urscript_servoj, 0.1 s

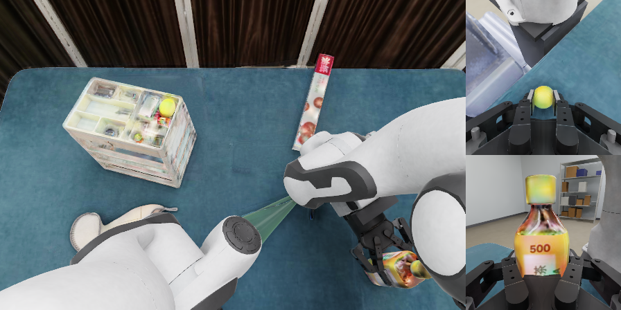R joints -9 31 14 -132 -32 78 132, 229 -350 109, -82 -55 -13, -56 83 0, 56. L joints -38 2 -7 -165 1 139 135, 153 96 30, -33 34 -88, 71 70 0, 25. Camera 176 -3 860, 37 2 -93, 4 -100 0
servoj([-0.1579, 0.5457, 0.2454, -2.2973, -0.5565, 1.3690, 2.3088]) # right
rq_move(86) # right
servoj([-0.6672, 0.0288, -0.1227, -2.8867, 0.0121, 2.4309, 2.3485]) # left
rq_move(181) # left

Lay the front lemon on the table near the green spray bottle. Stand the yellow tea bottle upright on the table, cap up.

servoj([-0.1548, 0.5527, 0.2425, -2.3012, -0.5579, 1.3672, 2.3050]) # right
rq_move(205) # right
servoj([-0.6647, 0.0383, -0.1205, -2.8783, 0.0068, 2.4310, 2.3528]) # left
rq_move(255) # left
